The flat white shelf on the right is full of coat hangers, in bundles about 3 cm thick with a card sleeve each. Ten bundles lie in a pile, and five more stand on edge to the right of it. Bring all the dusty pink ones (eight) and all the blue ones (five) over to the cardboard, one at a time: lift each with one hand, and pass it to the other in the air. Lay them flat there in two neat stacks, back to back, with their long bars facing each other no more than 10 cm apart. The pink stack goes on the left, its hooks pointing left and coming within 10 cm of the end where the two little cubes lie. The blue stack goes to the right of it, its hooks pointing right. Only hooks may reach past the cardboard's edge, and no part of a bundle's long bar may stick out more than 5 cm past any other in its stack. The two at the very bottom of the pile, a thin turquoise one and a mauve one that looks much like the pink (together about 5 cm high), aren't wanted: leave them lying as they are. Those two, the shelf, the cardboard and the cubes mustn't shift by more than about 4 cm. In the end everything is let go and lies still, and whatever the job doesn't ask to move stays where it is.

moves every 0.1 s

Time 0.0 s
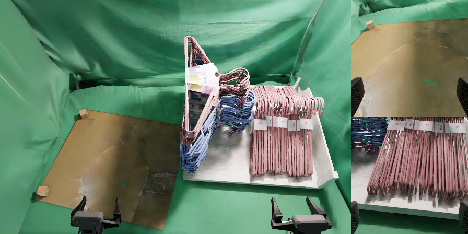C557 R578697290498538592600500502100 L421696292497536593598517496100

R498489501499499500500
R496478502497497500500
R492458508495495500500
R489442513493494500500
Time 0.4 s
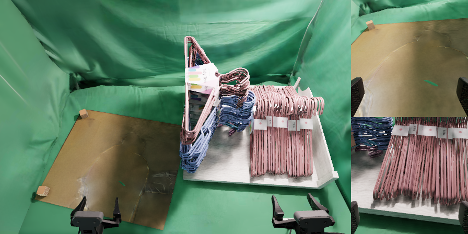C557 R576689291495542591600502505100 L421696292497536593598517496100

R487435520493494500500
R485436524493495499500
R483440530493496498500
R480443533493496498500
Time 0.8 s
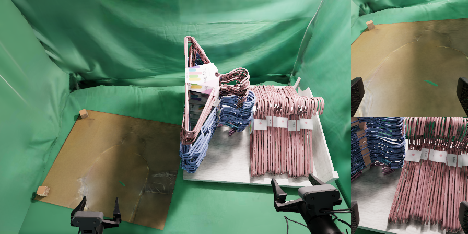C557 R571667299488549587599503512100 L421696292497536593598517496100

R477447538494498498500
R476450540494500498500
R471454542495500498500
R468457543496501498500
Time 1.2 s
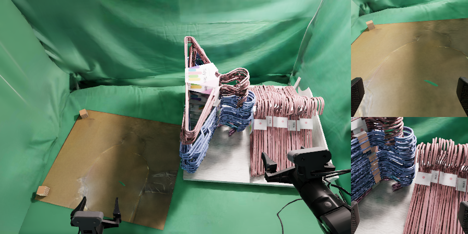C557 R562650312487554583599504513100 L421696292497536593598517496100

R468466539497501498500
R470474534498502498500
R472479529
R481485520
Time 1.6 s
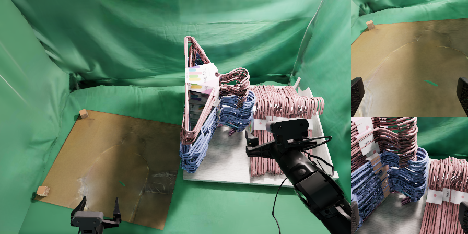C557 R552642324488557581599503512100 L421696292497536593598517496100

R479487520
R475486521500502499500
R469484525
R477488519
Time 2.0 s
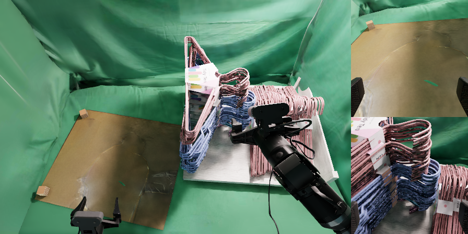C557 R543639331489558581599503511100 L421696292497536593598517496100

R476490518
R472491518501502499500
R465490521501503499500
R474492516501503499500
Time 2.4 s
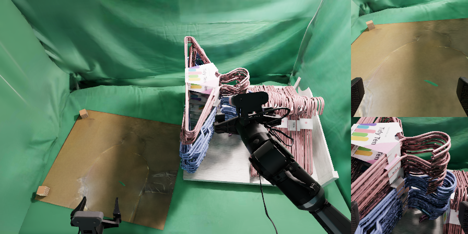C557 R533636337490558581600503509100 L421696292497536593598517496100

R473494515502503499500
R470495514502503500500
R465495515502504500500
R472496512502503500500
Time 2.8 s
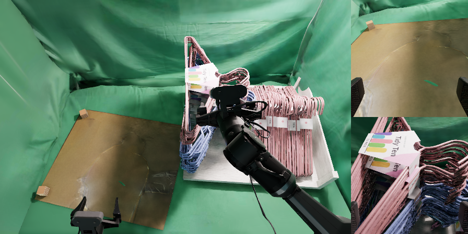C557 R523635342492557582600504507100 L421696292497536593598517496100

R476497509502503500500
R479498507502503500500
R480498506503503500500
R483499505502503500500
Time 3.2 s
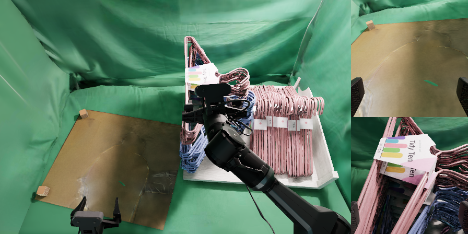C557 R515636344494556583600505505100 L421696292497536593598517496100

R487498504502502499500
R490498503
R492498502502502499500
R492498502
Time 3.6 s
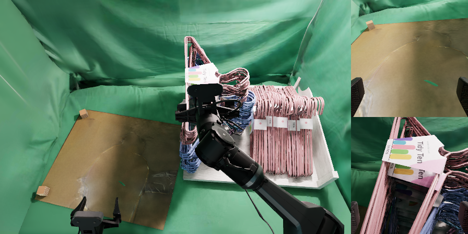C557 R511636345494555583600505504100 L421696292497536593598517496100

R492498502
R492497503
R494497502
R497497501
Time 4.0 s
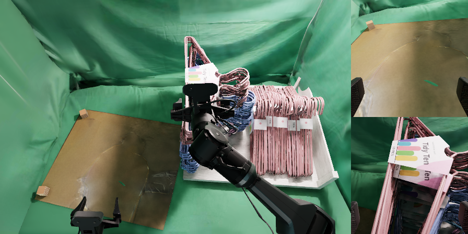C557 R508636346495555583600506503100 L421696292497536593598517496100

R500498500
R501498500
R501497500
R501498500
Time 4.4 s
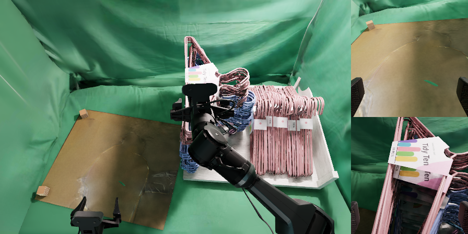C557 R509636346495555584600505502100 L421696292497536593598517496100

hold
hold
hold
hold
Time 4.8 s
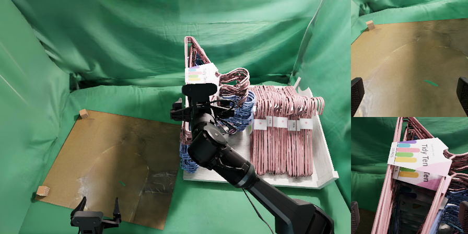C557 R509636346496554584600504502100 L421696292497536593598517496100

R499511503500501500500 L501497501499500497460
R498521506 L503494502498500494460
R498529508500502500500 L506487505496499489460
R497529509 L507480508495498486474
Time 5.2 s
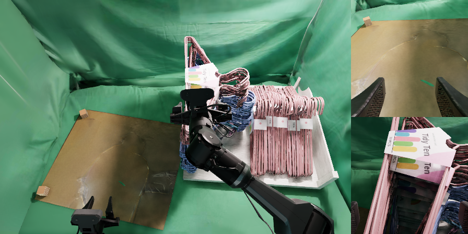C557 R508643347499555583600502500100 L422695293499540592599511496049

R498521508 L509477511495498483487
R499514506 L510476512495498482500
R501506504 L511476514495498481500
R501501503 L511476515495497481500
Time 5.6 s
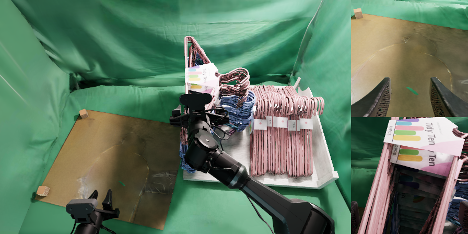C557 R508648348499555584600502500100 L425688296504545589600495497041

R502501502 L512477515495497480500
R502501502 L512478515495498480500
R502502502500501501460 L513478516494499480500
R502502502500501501460 L513478518494499481500
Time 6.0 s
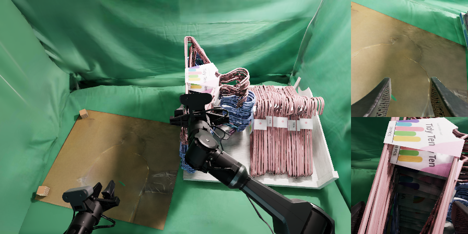C557 R507647348498554584600503500076 L429681302513550586596472502041

R502501501500500501460 L513477519495499481500
R503502501499501500460 L512477519495499481500
R502502501499501500460 L512477519495500481500
R502502501499501500460 L513478520495500482500
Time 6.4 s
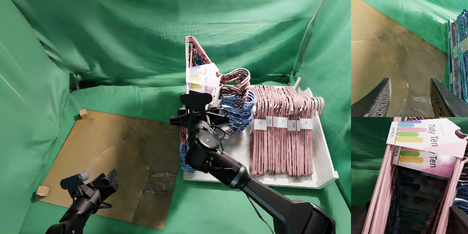C557 R507647348498554584600503501068 L432675307521552583589455506041

R503491501501501501490 L513478521495500482500
R504480500502501501490 L512478521495499482500
R504466500504501501490 L512478521495500481500
R503453498506501500490 L511478522495500480500
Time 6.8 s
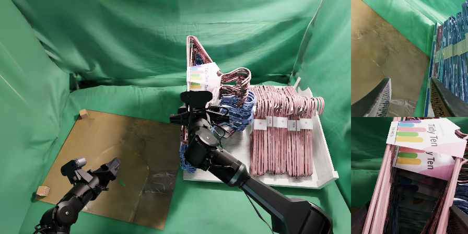C557 R508646349499556583600503499068 L436668315532552580577438510041

R505442496508499506490 L510479522496500481500
R506433493511497512490 L510479522496500482500
R504438493512496512490 L507484515498500487500
R497434492514494516490 L507484516497500486500
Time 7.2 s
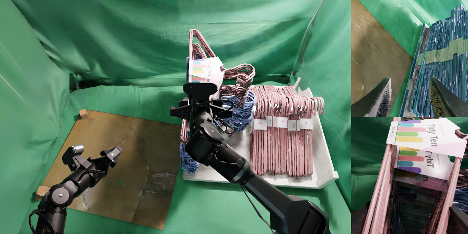C557 R509638349497555583599510497068 L439663321540550577566426514041

R491428490516492520490 L507484518497501484500
R491435491515493518490 L505485514498501488500
R482434489516491520490 L505484515498501487500
R474432488517489522490 L505483518497501485500
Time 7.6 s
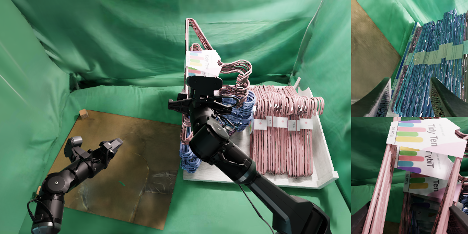C557 R505630348487549586597525500068 L440660327547547575554418518041

R479440489516490518490 L504485514498501488500
R470442488517488519490 L505485515498501487500
R464444487516487520490 L505483517498501485500
R470448488515489518490 L503486514498501487500
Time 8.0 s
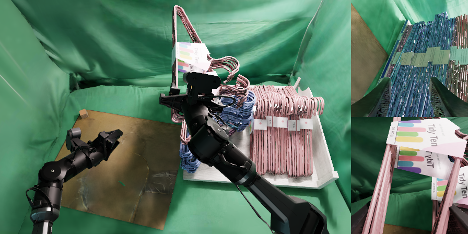C557 R498625348476542588592539506068 L441657331552544573545413520041

R466447486515487519490 L503485515498501486500
R462446484516486522490 L503483517498501485500
R470448485515488518490 L503486513499502488500
R466448484514487520490 L503484515499502486500
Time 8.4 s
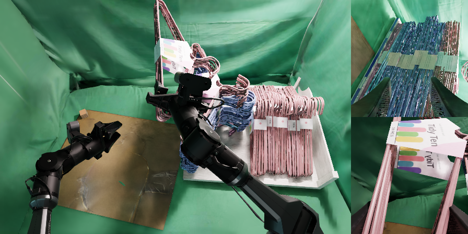C557 R486621348463532587582554515068 L441654337558537572530408523041

R463447483514487522490 L503483517498502484500
R460449484512486527490 L502481520498502482500
R458452483511485529490 L502480521497502480500
R460459487508486529490 L501480521498503480500
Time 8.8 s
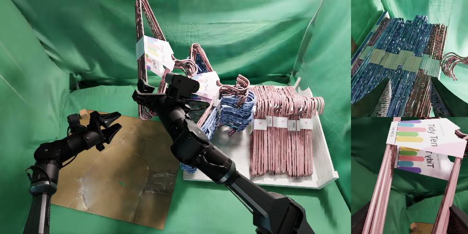C557 R473620348450522584567572521068 L441650344565529570513405527041

R462465490506486528490 L501480520498503480500
R467474495503488526490 L500480519499503481500
R471480498500490525490 L500480518499503481500
R481475496502492520490 L500484513500503486500
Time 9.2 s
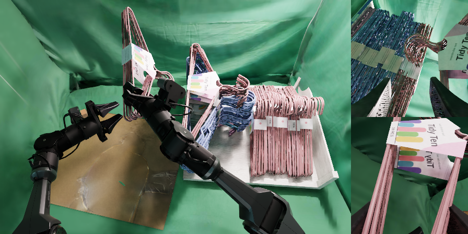C557 R461628351442518579548586516068 L441646351571518568495405531041

R486476498502494519490 L500484512500503487500
R488475498502494518490 L500485511500503487500
R488473498503494518490 L499485511500503487500
R490467494506494514490 L500487507500502491500
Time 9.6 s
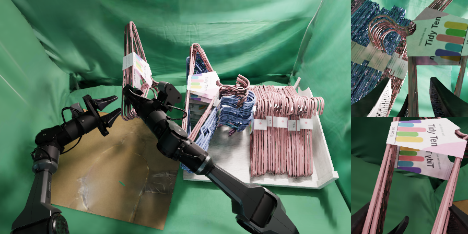C557 R457636355440519578538592506068 L441644355573512567485407533041

R490465492507494513490 L499488506501502492500
R491461491508494513490 L499488505501502493500
R492457490508493513490 L500488505501502493500
R493455490509493513490 L499489504501502493500
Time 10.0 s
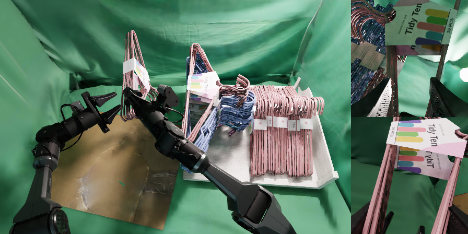C557 R454643358439521577531595499068 L441643357574507566478409534041

R494453489510494512490 L500490503501501494500
R494453488510494511490 L500490502501502495500
R494453488510494510490 L499490502502502495500
R494453489511494510490 L499490502502502495500
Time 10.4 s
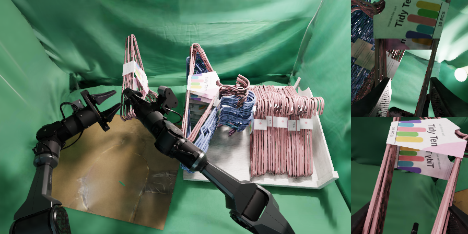C557 R453645359438521576527596496068 L440642359575504566474410535041

R494452489510495511490 L500490502502501495500
R496450487511495510490 L500491501502501497500
R497447486512495509490 L500491500502501498500
R498445485513495508490 L499492500
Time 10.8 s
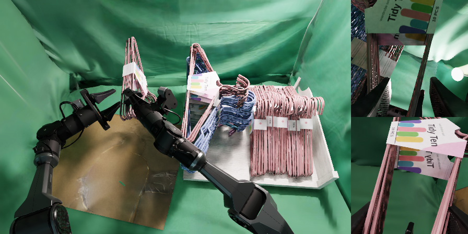C557 R452647359438521576524597494068 L440642359575503566473410535041

R499445485514495507490 L499493499
R499445485514494507490 L499493499
R498445485514494507490 L500493499
R499450486512495506490 L500494499
